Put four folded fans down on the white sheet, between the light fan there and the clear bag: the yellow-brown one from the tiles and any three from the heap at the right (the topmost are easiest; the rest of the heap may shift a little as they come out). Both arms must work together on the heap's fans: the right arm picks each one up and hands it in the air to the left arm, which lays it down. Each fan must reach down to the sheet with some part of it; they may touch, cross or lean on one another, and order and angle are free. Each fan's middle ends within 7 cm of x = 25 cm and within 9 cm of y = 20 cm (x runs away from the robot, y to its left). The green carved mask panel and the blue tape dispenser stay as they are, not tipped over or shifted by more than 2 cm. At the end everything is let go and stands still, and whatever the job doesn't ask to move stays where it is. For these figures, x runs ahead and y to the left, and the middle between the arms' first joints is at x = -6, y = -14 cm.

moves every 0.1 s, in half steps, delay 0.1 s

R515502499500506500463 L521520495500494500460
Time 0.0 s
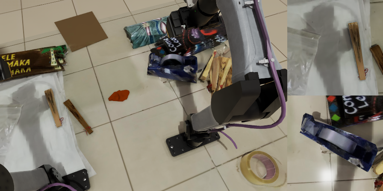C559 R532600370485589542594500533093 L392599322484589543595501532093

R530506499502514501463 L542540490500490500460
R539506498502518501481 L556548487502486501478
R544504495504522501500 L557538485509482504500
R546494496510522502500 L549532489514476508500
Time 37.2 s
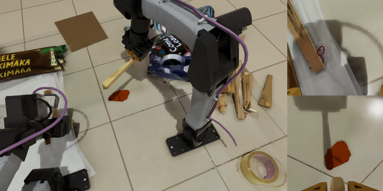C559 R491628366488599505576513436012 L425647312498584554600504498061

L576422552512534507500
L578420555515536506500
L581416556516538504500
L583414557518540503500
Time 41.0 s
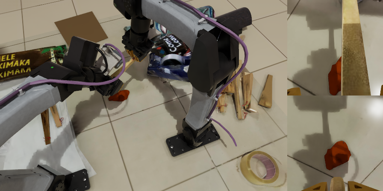C559 R491628366488599505576513436012 L471630345534576555576512436061

L503488503
L503490503
L503490503
L503490503
L503490503
L503490503
L503490503
L503490503
L501492503
L507492498503500499460
L511494493503500499460
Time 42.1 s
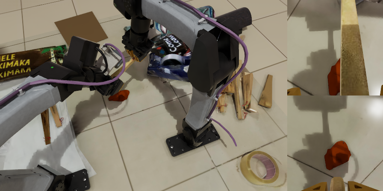C559 R491628366488599505576513436012 L471630345534576555576512436052

L511494493503500499460
L503494497502498501477
L501494498502496501481
L500494500502496501481
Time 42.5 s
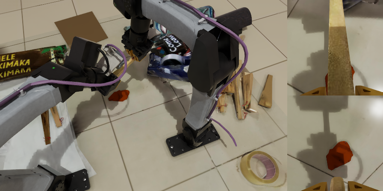C559 R490628366487599506576514436012 L473630345535576555575512435019

L501494498502496501481
L501494498
L500494500
L498494499
L500494500
L501494498
L501494498
L500494500
L500494500
L501494498
L499494497
L500494500
L501494498
L501494498
L499494497
L498494499
L501494498
L501494498
L501494498
L501494498
L501494498
L498494499
L498494499
L497494501
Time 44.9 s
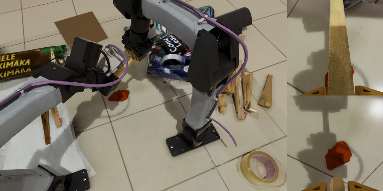C559 R491628366488599506576513436012 L473630345534576555575513435019

L497494501
R499500502502500501537 L497494501
R499500502502500501537 L497494501
R499500502502500501526 L497494501
L495494502
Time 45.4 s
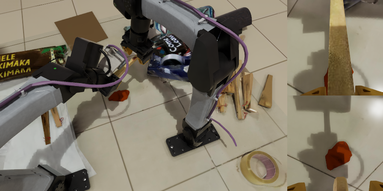C559 R491628366488599506576513436047 L473630344535576555575513435019

L495494502
L495494502
R519494522 L480494484
R540488541 L464496465
R557482558502498501500 L450498447501496498490
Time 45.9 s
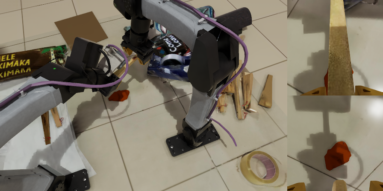C559 R492629367488599506576513436048 L473628344535575556575513435019

R547482550 L456512453
R551488528501490496500 L447528459490492503490
R564496505500486494500 L440542460488490504490
R584498500502484494500 L428550453483486504490
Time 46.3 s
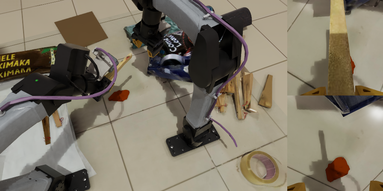C559 R500627374488599507576514436048 L467625339535571561578514438019

R572496495502488494500 L443540457486490503490
R572486491506486496500 L446536462487488501490
R574484490508484495500 L441542463485484501490
R590490487507482494500 L430550459483480500490
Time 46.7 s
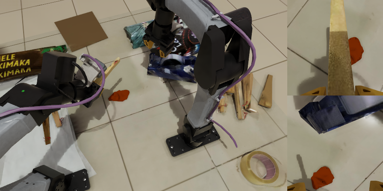C559 R511628374491599506578511439048 L458627335530572562582514445019

R576488492507486494500 L448544463485484501490
R573488493509484493500 L448544463485484499490
R578492491507482492500 L445546464484482498490
R596494489508484490500 L430550459482478497490
